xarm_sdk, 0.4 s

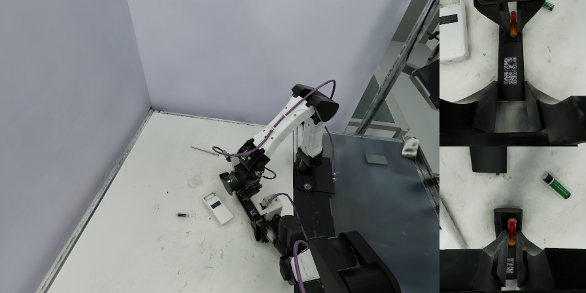R 229 -130 29, 15 -32 -93, -81 -58 7, 9. L 173 -43 19, 53 -76 -38, -82 -58 1, 40. Camera 234 381 826, 12 -67 -73, -98 -19 1
right.set_servo_cartesian([228.6, -129.8, 29.0, 176.0, -20.4, -53.2])
right.set_gripper_position(83)
left.set_servo_cartesian([172.9, -43.1, 18.5, 178.5, -67.5, -53.5])
left.set_gripper_position(379)

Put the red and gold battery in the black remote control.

right.set_servo_cartesian([229.3, -130.9, 29.0, 175.9, -20.4, -53.1])
right.set_gripper_position(199)
left.set_servo_cartesian([168.8, -25.8, -5.4, 181.6, -61.7, -55.1])
left.set_gripper_position(186)
